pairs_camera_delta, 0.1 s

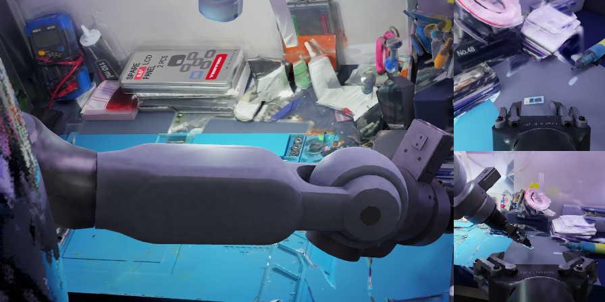R 319 151 842, 14 -47 87, 97 -13 -22, 102. L 331 82 1039, 71 12 70, 59 44 -68, 53. Camera 852, -23 -71 -66

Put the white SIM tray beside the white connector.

L: position x=+7 y=-1 z=+9 rotation rx=-0.3 ry=-0.4 rz=-0.2 grip=+1
